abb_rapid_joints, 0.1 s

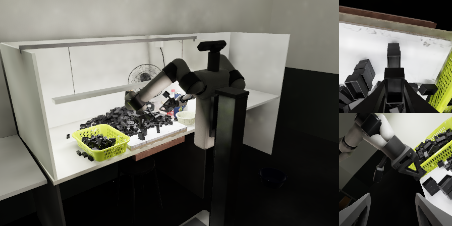R joints -33 42 -46 -80 68 21 -71, 453 -41 190, -6 100 1, 71 5 -70, 56. L joints -37 38 -40 -90 -47 -50 -79, 457 143 98, 1 0 -100, -17 99 0, 21. Camera -848 990 753, 72 -60 -34, -64 -77 0
T_ROB_R: MoveAbsJ [-33.2,42.0,-46.2,-80.1,67.8,20.6,-71.5], vmax, fine, tool0;
T_ROB_R: g_MoveTo 56.3;
T_ROB_L: MoveAbsJ [-36.5,38.0,-39.9,-89.7,-47.3,-50.4,-79.0], vmax, fine, tool0;
T_ROB_L: g_MoveTo 20.7;

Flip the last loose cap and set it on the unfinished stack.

T_ROB_R: g_MoveTo 57.3;
T_ROB_L: MoveAbsJ [-36.8,37.4,-40.4,-87.9,-47.8,-50.9,-78.0], vmax, fine, tool0;
T_ROB_L: g_MoveTo 15.4;
